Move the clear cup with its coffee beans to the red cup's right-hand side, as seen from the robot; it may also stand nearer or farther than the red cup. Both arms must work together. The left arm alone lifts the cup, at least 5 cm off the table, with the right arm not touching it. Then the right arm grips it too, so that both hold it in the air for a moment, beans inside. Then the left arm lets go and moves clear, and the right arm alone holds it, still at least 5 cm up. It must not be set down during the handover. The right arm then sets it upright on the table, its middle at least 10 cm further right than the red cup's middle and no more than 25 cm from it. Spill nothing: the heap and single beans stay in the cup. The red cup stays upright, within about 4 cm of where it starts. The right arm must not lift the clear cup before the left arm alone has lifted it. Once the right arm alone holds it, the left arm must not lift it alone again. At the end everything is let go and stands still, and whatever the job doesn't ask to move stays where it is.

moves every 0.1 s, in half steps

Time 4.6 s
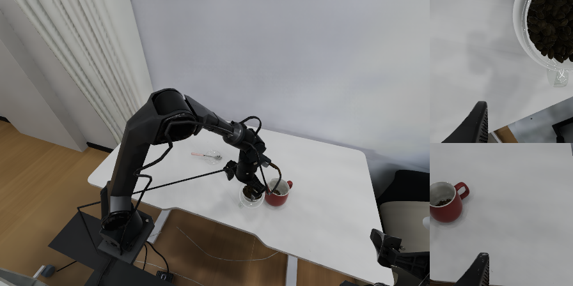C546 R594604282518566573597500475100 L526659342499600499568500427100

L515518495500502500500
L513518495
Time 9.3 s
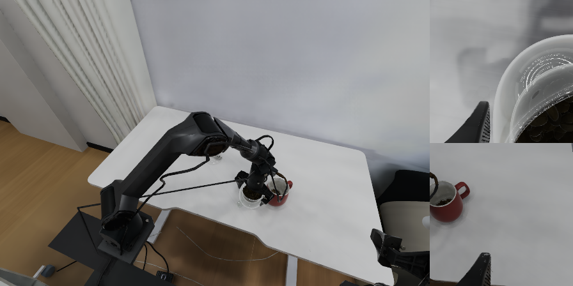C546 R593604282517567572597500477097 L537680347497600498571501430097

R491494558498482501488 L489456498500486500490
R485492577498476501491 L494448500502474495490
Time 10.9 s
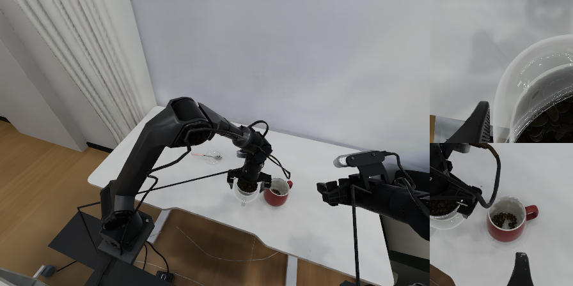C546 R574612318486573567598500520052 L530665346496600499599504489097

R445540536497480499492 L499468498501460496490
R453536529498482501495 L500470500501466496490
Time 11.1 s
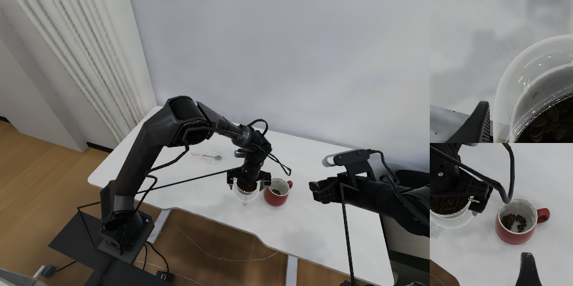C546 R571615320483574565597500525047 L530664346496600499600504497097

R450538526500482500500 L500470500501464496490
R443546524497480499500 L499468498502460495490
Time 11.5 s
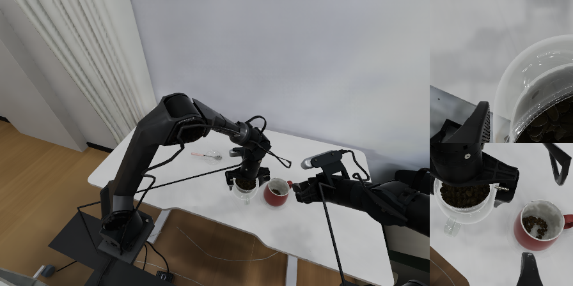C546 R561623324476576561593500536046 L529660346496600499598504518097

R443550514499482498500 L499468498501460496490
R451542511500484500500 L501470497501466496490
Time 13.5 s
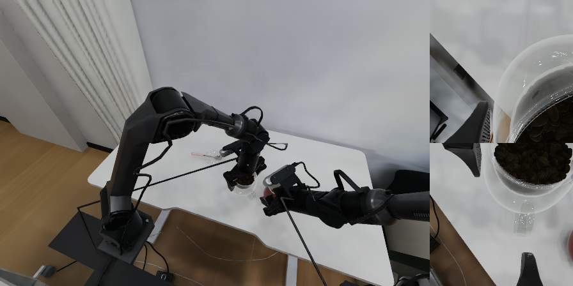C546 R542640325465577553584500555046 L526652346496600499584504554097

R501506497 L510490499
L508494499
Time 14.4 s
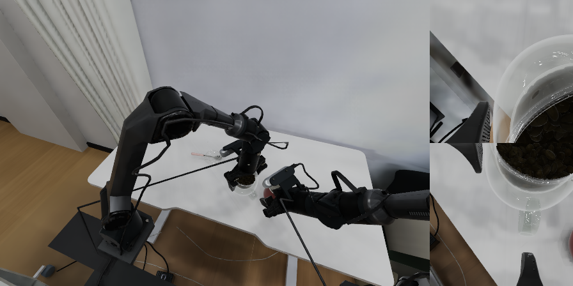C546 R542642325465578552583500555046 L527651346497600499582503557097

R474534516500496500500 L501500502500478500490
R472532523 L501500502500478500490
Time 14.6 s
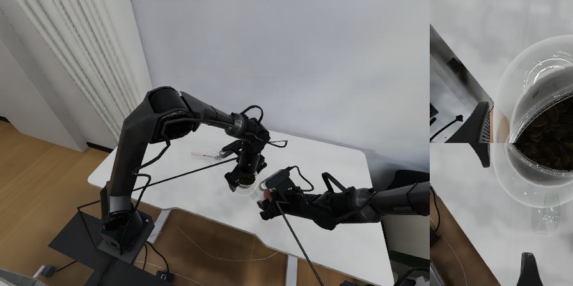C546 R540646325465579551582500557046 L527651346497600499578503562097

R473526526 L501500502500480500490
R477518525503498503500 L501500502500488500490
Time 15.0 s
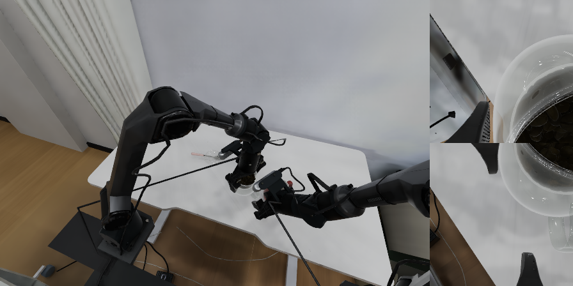C546 R538651328465579550581500558046 L527651346497600499574503567097

R488508519
R489504517
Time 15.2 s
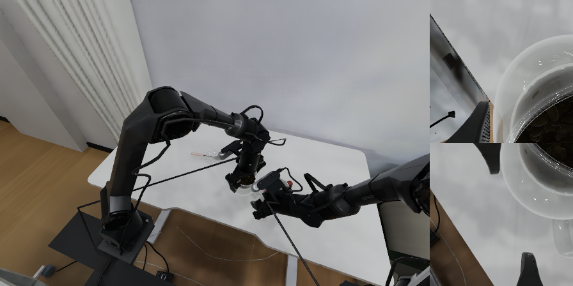C546 R537652328464579550581500558046 L527651346497600499574503567097

R491504516
R491504516
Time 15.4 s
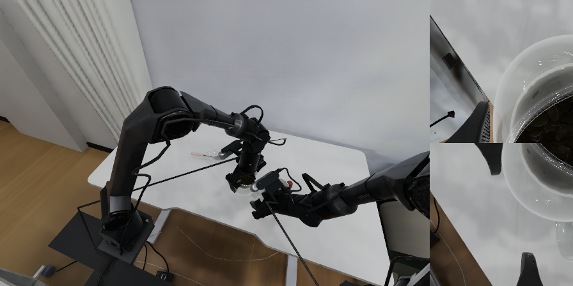C546 R537653329464579550581500558046 L527651346497600499574502567097

R489506517
R491502516
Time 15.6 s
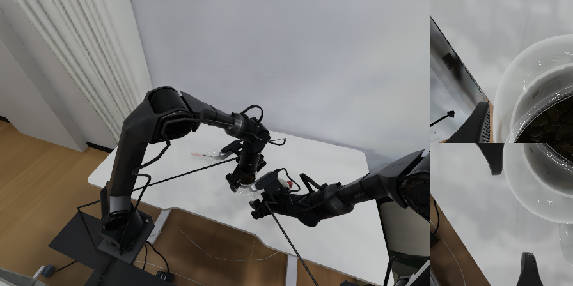C546 R536654329464579550581500558046 L527651346497600499574502567097

R494498513503502503489
R495494510503502503489
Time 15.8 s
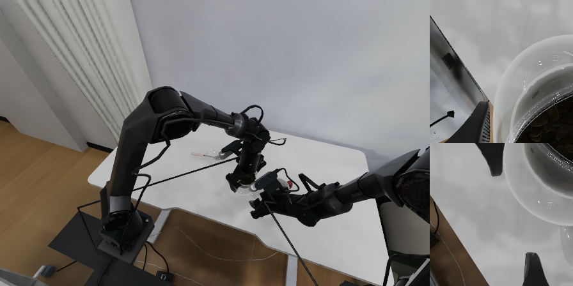C546 R536655330464578551581500558039 L527651346497600499574502567097

R494494508501502502494
R496494508
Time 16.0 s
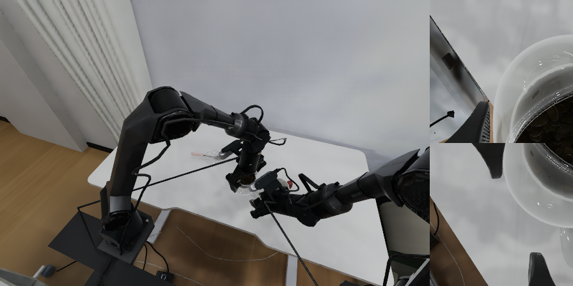C546 R536654330464578551581500558036 L527651346497600499574502567097

R496494508
R499496504
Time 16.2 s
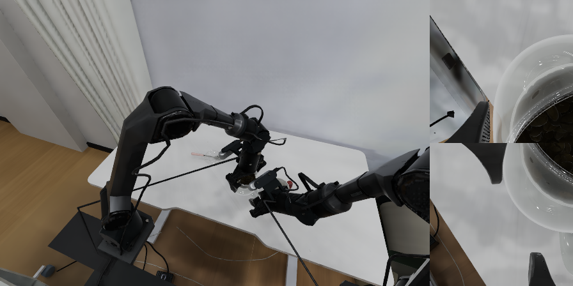C546 R535654331464578551581500558035 L527651346497600499574502567097

R501498502500500500489
R500498500500500500489
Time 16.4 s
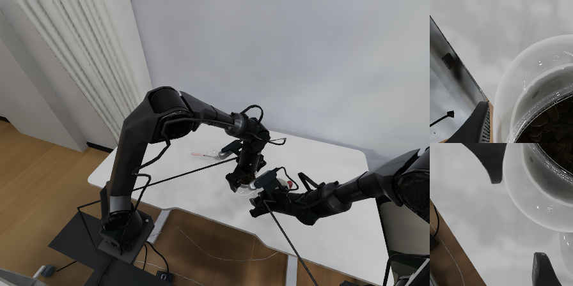C546 R535654331464578551581500558028 L527651346497600499574502567097

R501498502501500502494
hold
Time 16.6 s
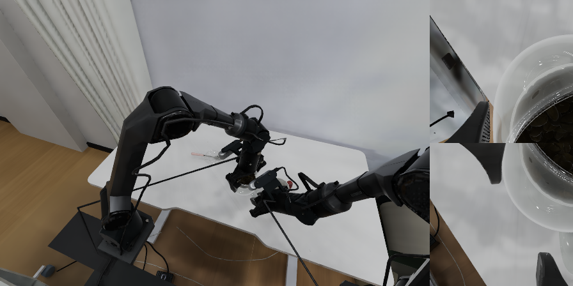C546 R535654331464578551582500558025 L527651346497600499574502567097

hold
hold
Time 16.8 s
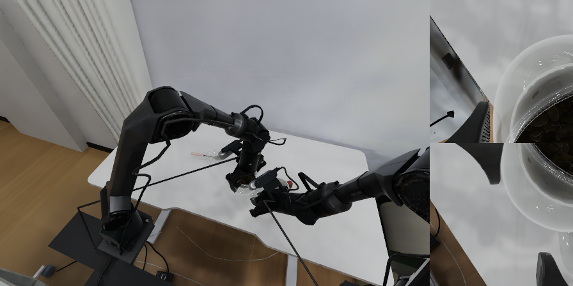C546 R535654331464578551582501558025 L527651346497600499574502567097

R498498501502500499475
R498498501502500499475
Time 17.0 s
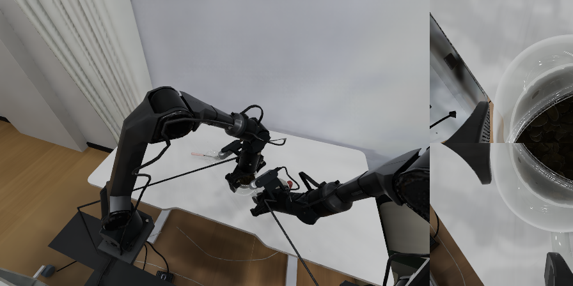C546 R536654331464578551582500557014 L527651346497600499574503567097

R497498499500498500487
R497498499500498500487
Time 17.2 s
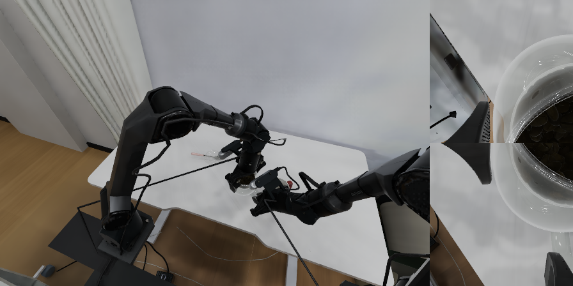C546 R536654331464578551582501557014 L527651346497600499575503567097

R497498499500500500487
hold
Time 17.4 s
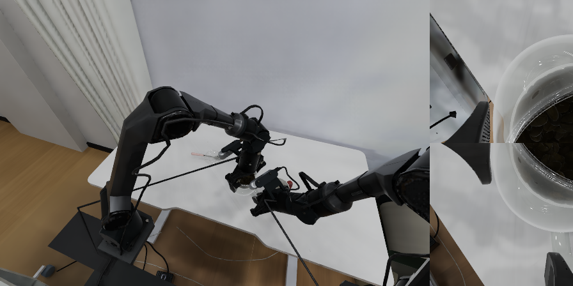C546 R536654331464578551582501557014 L527651346497600499575503567097

hold
hold
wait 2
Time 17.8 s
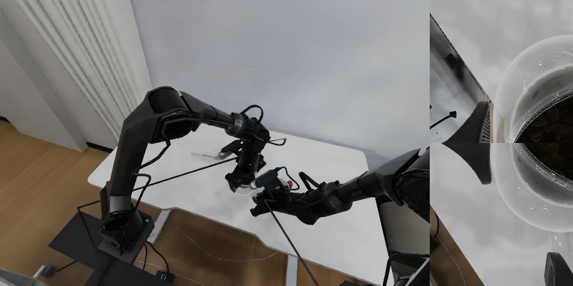C546 R536654331464578551582501557014 L527651346497600499575503566097

hold
L503500501499498498514
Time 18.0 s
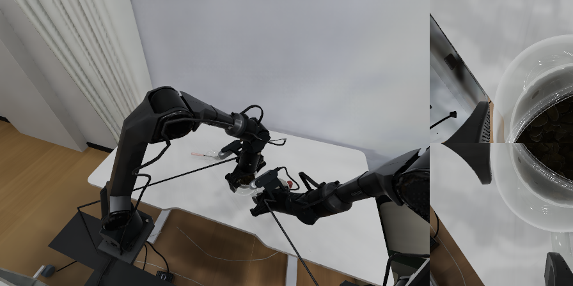C546 R536654331464578551583501556014 L527651346497600499575503566098

hold
hold
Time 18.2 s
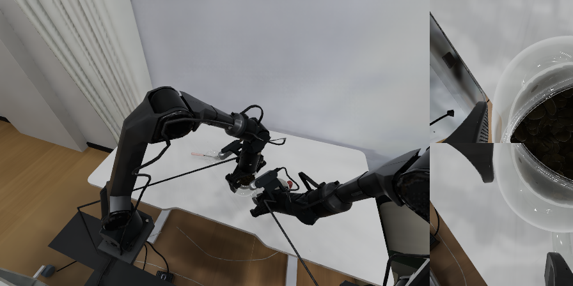C546 R536654330465579550583501556013 L527651346497600499573503568100

R497498503
R498496505
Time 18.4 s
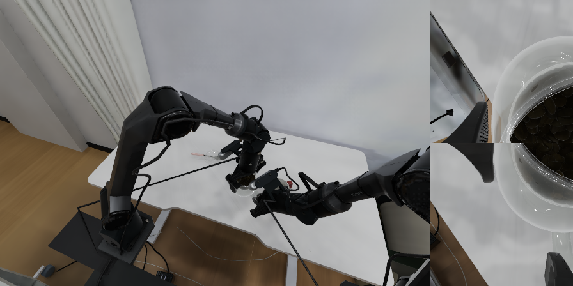C546 R536655330465579550583501556013 L527651346497600499573503568100

R498496505
R498496505 L497484503
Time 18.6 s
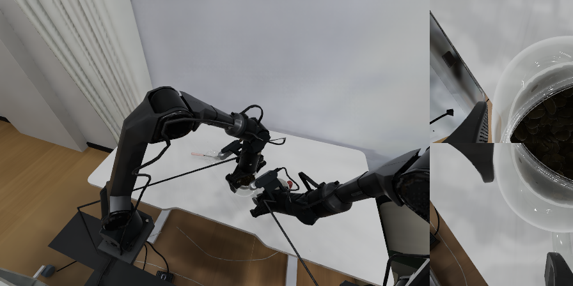C546 R536655330465579550583501556013 L527651346497600499573503568100

R498496505 L494468506
R498496505 L488442513
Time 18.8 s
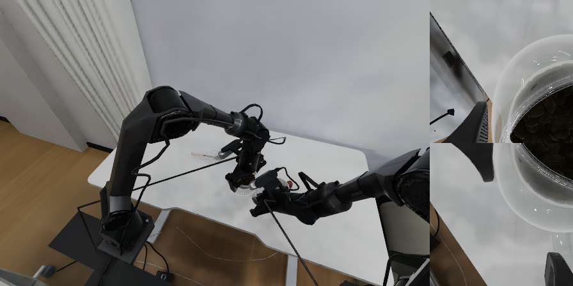C546 R536654331465579551583501556013 L527651346498600499574503568100

L485418518
L484422516
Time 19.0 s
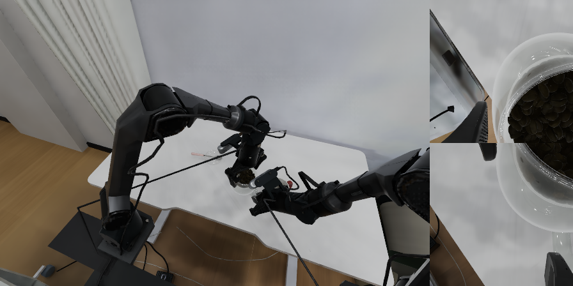C546 R536654331464578551583501556013 L527643348499600499574501568100

L474424522503502497500
R501502497 L462430526506502494500
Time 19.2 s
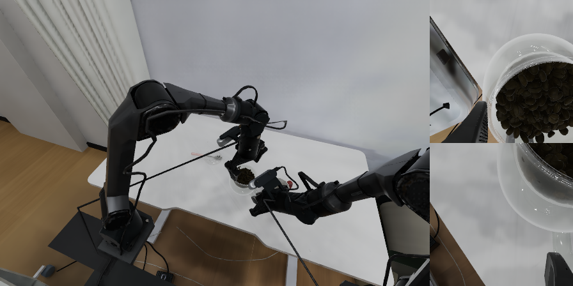C546 R535654331464578551582500557013 L527637350503600501573497568100

R504502499 L457442522504502494500
R520500502500506500490 L440458528504502494500
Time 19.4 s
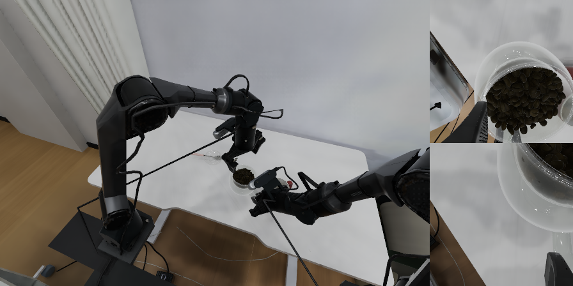C546 R535654331464578551582500558013 L524631354508600504573492568100

R532498501498510501490 L429470533504504492500
R535496503501510502490 L436480529504504492500
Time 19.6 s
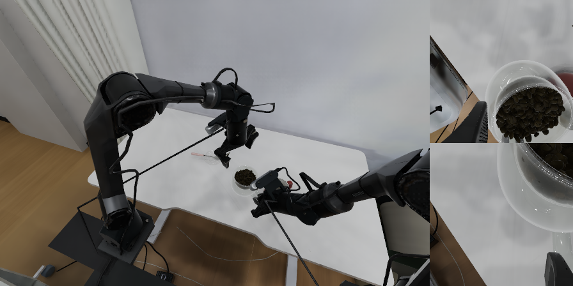C546 R537654330465579551582500557013 L519628357510599505573489568100

R555488506501518502490 L443488531504504492500
R573482508501524504490 L446494527502502495500
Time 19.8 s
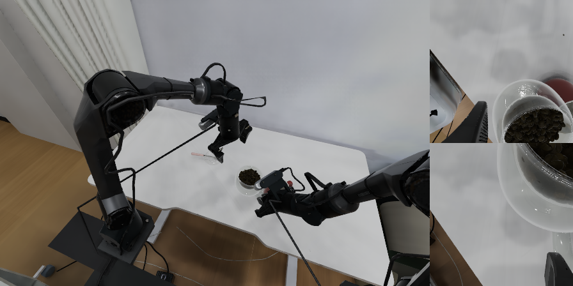C546 R542654330467579552584499554013 L515626361514599507572485568100

R576480511501526504490 L449498524501502496500
R582486511501530504490 L455500518
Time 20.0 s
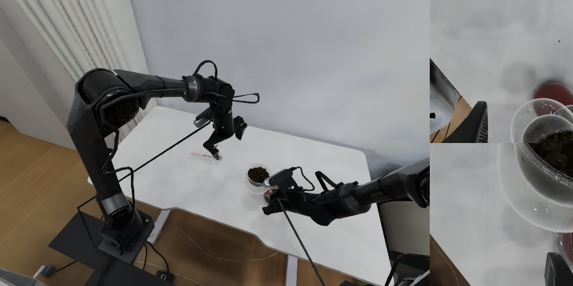C546 R548652331471579554588500548013 L512626363516598508571482568100

R586490510501532504490 L458502515500504500500
R592494508501534502490 L462504511
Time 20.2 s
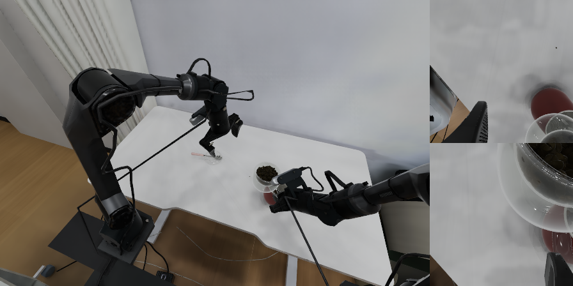C546 R555652331475579556591499541013 L509625366517598509571481568100

R567494508503526503490 L472506504
R565494511503526503490 L475506502
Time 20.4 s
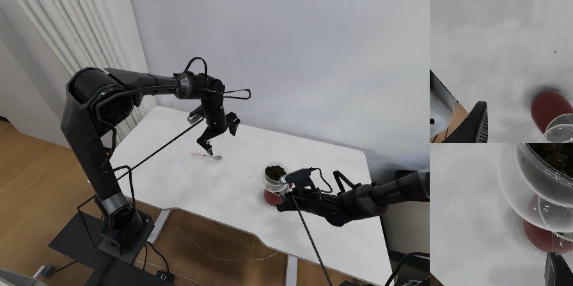C546 R559652332478579557593499536013 L508625367518598509571481567100

R575494514503530503490 L477506500
R588494514503536503490 L475506500
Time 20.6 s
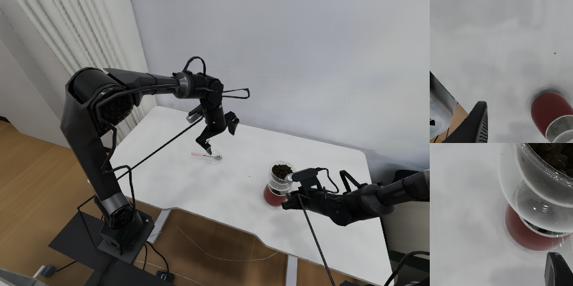C546 R566652333483579559596499528013 L506625368518598510572480567100

R592494514503538503490 L480506497
R594496514503538503490 L484508491
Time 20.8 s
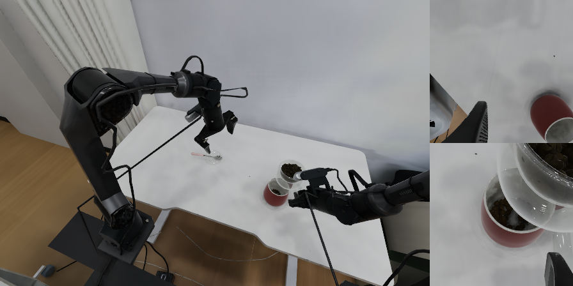C546 R573652333489579560598499520013 L505625369518598510572480567100

R592496514503536503490 L487508488
R590504515503536503490 L489508487
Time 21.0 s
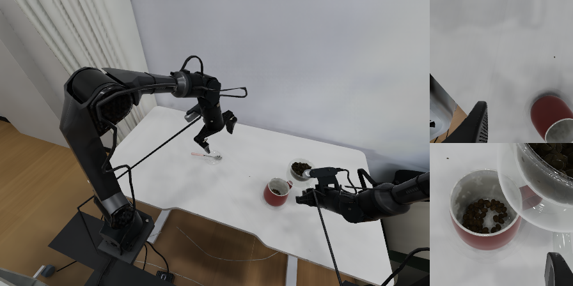C546 R581652335494579561599499510013 L505625369518598510572480567100

R590512515503536503490 L489506487
R590520515503536501490 L489506487
